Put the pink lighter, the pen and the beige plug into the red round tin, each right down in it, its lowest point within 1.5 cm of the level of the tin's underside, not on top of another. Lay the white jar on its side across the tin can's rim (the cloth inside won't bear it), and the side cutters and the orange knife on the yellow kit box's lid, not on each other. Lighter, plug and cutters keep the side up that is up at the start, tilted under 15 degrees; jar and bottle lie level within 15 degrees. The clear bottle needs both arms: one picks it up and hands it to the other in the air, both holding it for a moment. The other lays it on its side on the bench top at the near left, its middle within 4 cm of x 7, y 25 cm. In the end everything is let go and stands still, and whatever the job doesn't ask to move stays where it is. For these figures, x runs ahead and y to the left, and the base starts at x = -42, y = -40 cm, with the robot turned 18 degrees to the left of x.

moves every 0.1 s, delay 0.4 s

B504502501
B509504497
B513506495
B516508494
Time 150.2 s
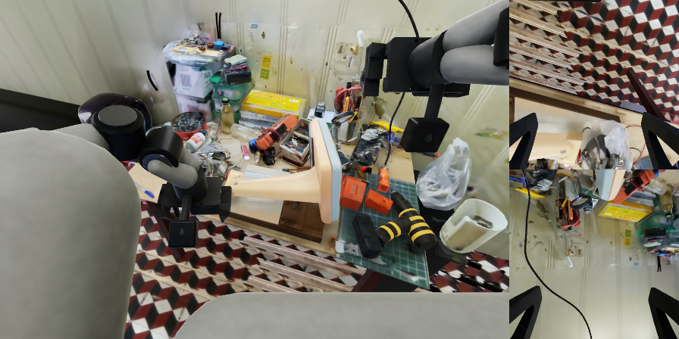C545 R559552351501561579400499502089e624539258 L475616327499600502400499499089e414542270

B517509494
B518509494
B518509494
B518508494
B518508494
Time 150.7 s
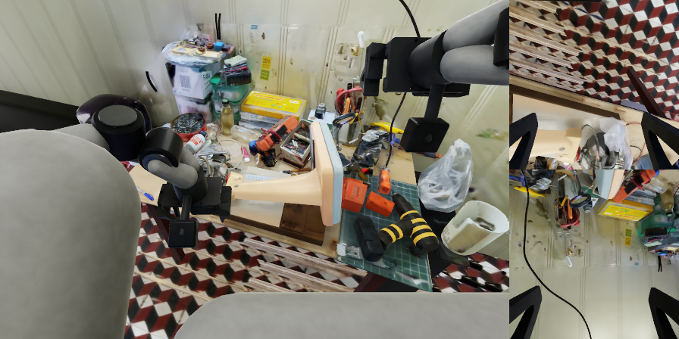C546 R554555347501561579400499502089e621542254 L470619322499600502400499498089e411546265

B518508493
B518509493
B517509493
B517509494
B517509494
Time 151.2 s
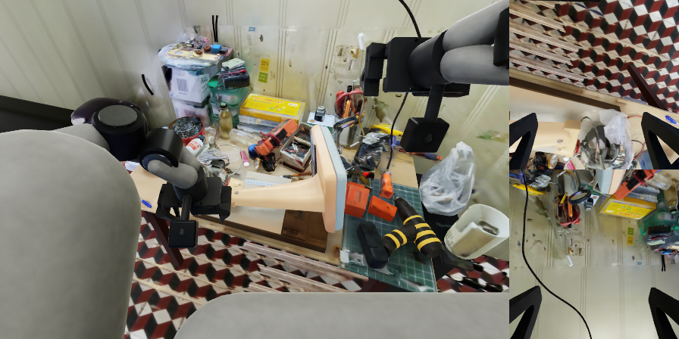C546 R554549349501561579400499502089e620536256 L470613325499600502400499499089e410539267

B518509494
B518509494
B518509493
B518509493
B518509494
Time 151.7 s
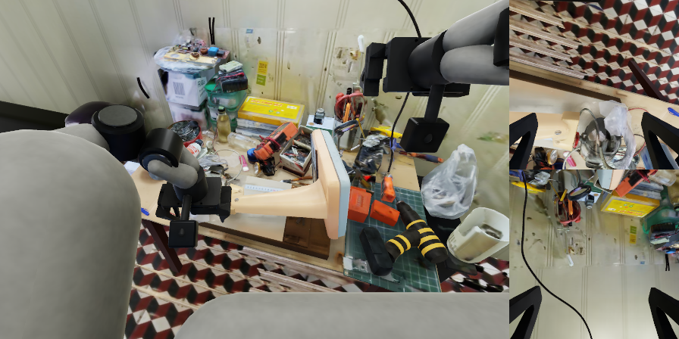C546 R551548347501561579400499502089e617535254 L467612322499600502400499498089e407538264

B517508494
B517508494
B517508494
B517509493
B518509493
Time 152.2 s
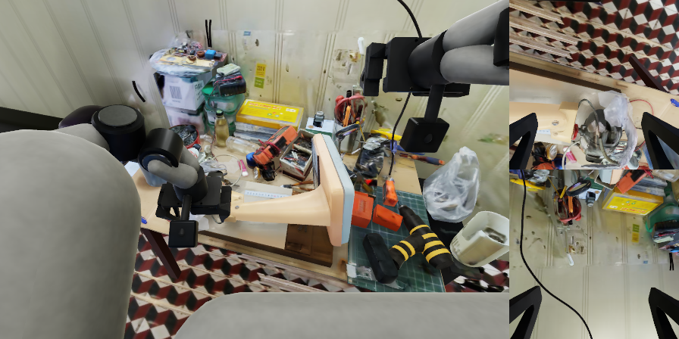C545 R552548348502561579400499503089e617535254 L468612324499600502400499500089e407538268

B518509493
B518509494
B518509494
B517509494
B517509494
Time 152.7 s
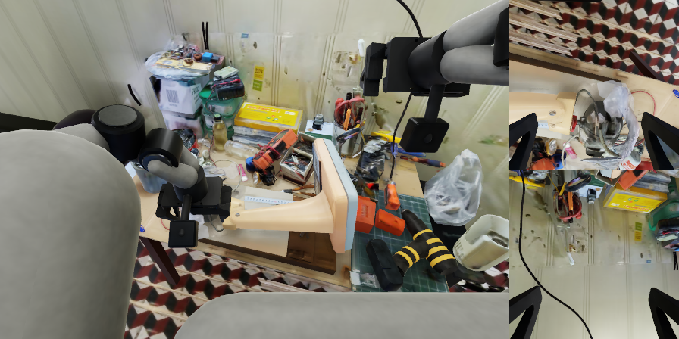C545 R556549349501561579400499502089e621536255 L471613324499600502400499499089e411539267

B517509494
B518509493
B518509493
B518508493
B518508494
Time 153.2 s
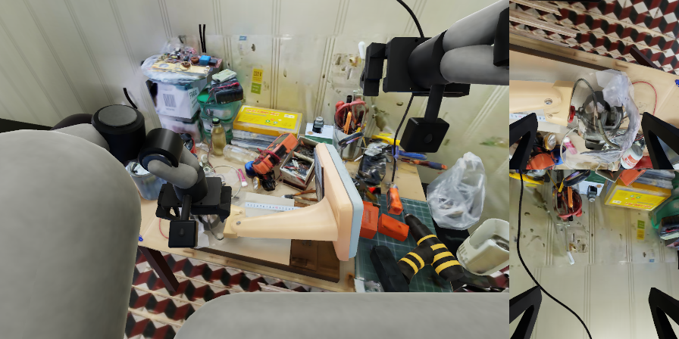C545 R554549349501561579400499503089e619536256 L470613325499600502400499499089e409539268

B517508494
B517509494
B517509494
B517509494
B518509493
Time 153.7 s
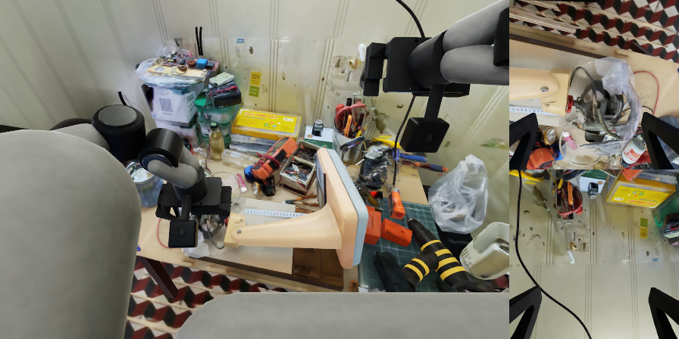C545 R551553346501561579400499501089e617540253 L467617321499600502400499498089e407544263

B518509493
B518509493
B518509494
B517509494
B517509494
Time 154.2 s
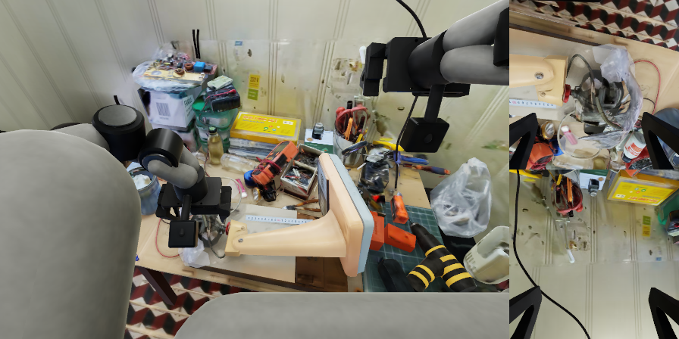C545 R552549350501561579400499502089e618536257 L468613326499600502400499498089e408539268

B517509494
B518509493
B518509493
B518508493
B517508494
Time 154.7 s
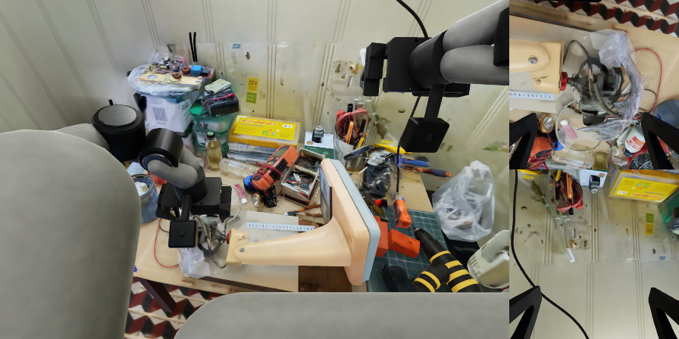C546 R555549350502561579400499503089e620536256 L471613326499600502400499499089e410539269

B517508494
B517509494
B517509494
B518509493
B518509493
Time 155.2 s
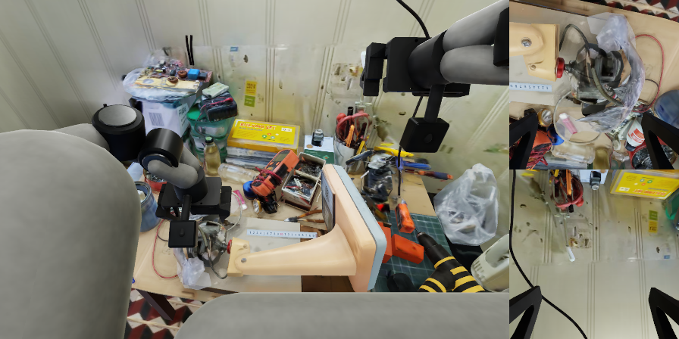C546 R553550348502561579400499503089e619537254 L469614324499600502400499499089e409541267

B518509493
B517509494
B517509494
B517509494
B517509494
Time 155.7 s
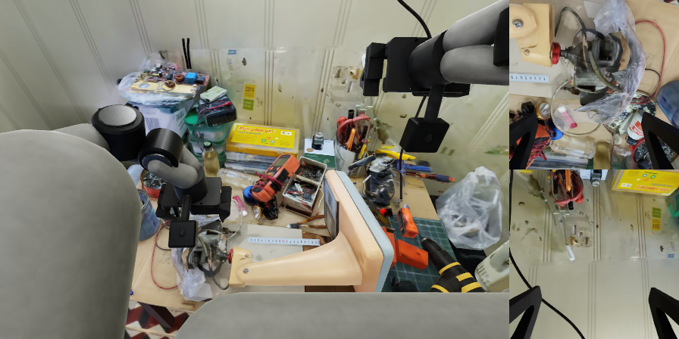C546 R554549353501561579400499503089e619536260 L470613329499600502400499499089e409539272

B518509493
B518509493
B518509493
B518509494
B517509494
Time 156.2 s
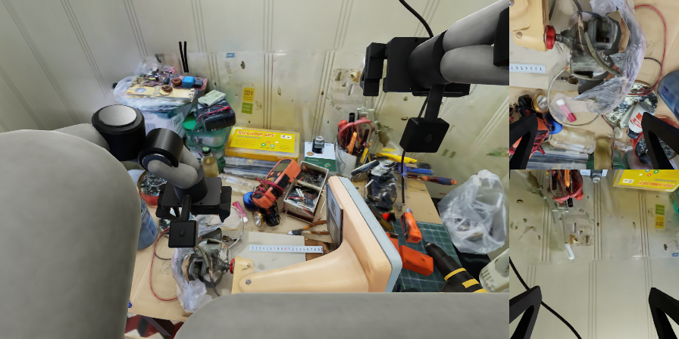C546 R554551348502561579400499503089e620538254 L470615324499600502400499499089e410541267

B517509494
B517508494
B517508493
B518508494
B518509493
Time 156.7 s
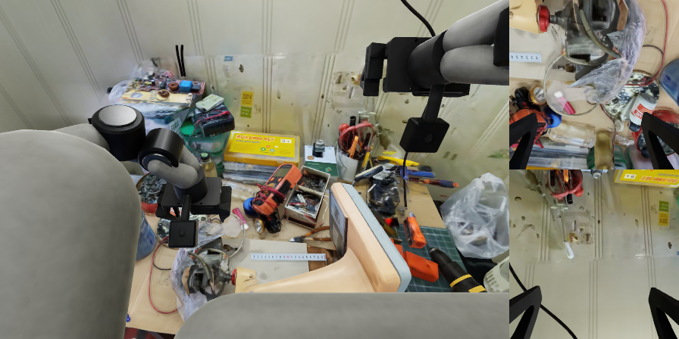C547 R553550348500561579400499501089e621537256 L469614323499600502400499497089e410540264

B518509493
B517509494
B517509494
B517509494
B517509494
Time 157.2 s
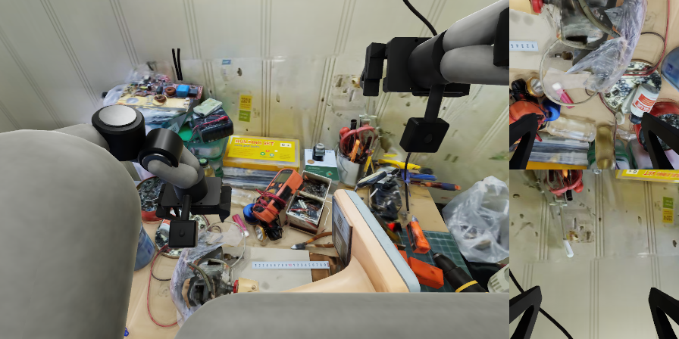C545 R554548350501561579400499502089e620536257 L470613326499600502400499499089e410539268

B517509493
B517509493
B518509494
B518509494
B518509494
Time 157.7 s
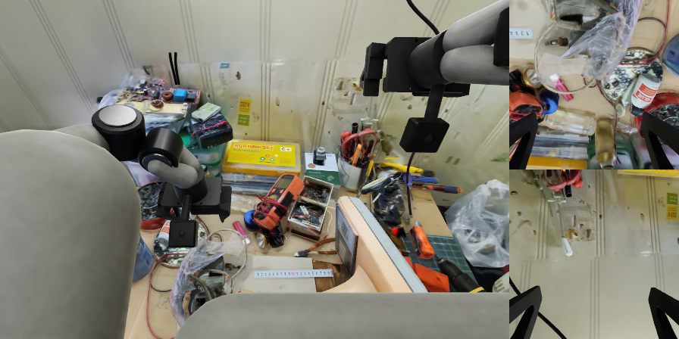C546 R554546351502561579400499503089e620534257 L470611327499600502400499499089e410537270

B518509494
B517509493
B517509493
B517509493
B517509494
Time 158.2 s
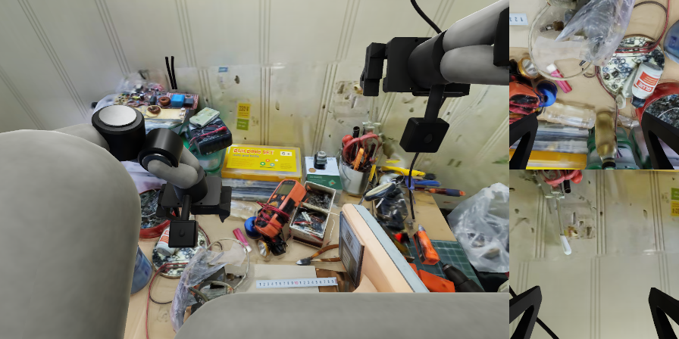C546 R555550348501561579400499502089e621537255 L471614323499600502400499498089e411540266

B517509494
B517509494
B517509494
B518508493
B518508493
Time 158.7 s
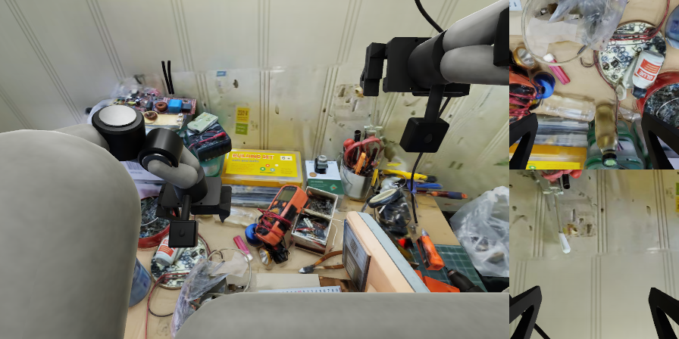C546 R556550348502561579400499503089e621537254 L472614324499600502400499499089e411541267

B518509493
B517509494
B517509494
B517509494
B517509494
